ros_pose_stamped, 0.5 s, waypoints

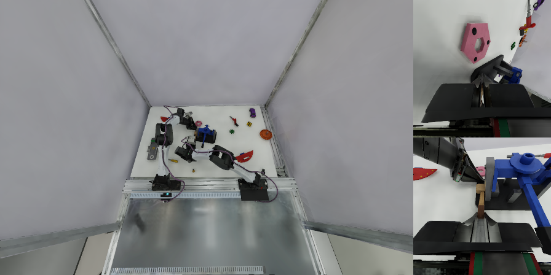R 335 124 34, 95 -19 -25, -20 -98 -1, 16. L 474 100 23, 12 -78 -61, 2 -62 79, 0. Camera -146 2 970, 49 1 -87, -1 -100 -2
right_pose: {position: {x: 0.3354, y: 0.1237, z: 0.0336}, orientation: {x: 0.787, y: -0.081, z: 0.609, w: 0.055}}
right_gripper: {position: 0.0155}
left_pose: {position: {x: 0.4743, y: 0.1004, z: 0.0230}, orientation: {x: 0.898, y: 0.033, z: 0.051, w: 0.437}}
left_gripper: {position: 0.0000}

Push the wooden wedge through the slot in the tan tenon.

right_pose: {position: {x: 0.3377, y: 0.1232, z: 0.0323}, orientation: {x: 0.789, y: -0.081, z: 0.607, w: 0.054}}
right_gripper: {position: 0.0000}
left_pose: {position: {x: 0.4750, y: 0.1008, z: 0.0151}, orientation: {x: 0.898, y: 0.037, z: 0.051, w: 0.435}}
left_gripper: {position: 0.0002}
